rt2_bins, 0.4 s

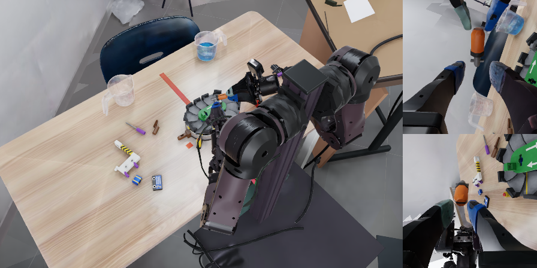R 265 -27 197, 53 78 -33, -13 -31 -94, 15. L 259 19 183, 84 -54 7, -12 -31 -94, 28. Camera -261 462 1105, 43 -31 -85, -59 -81 0

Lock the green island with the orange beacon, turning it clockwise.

0 128 128 128 128 128 128 255 119 132 127 128 128 128 178
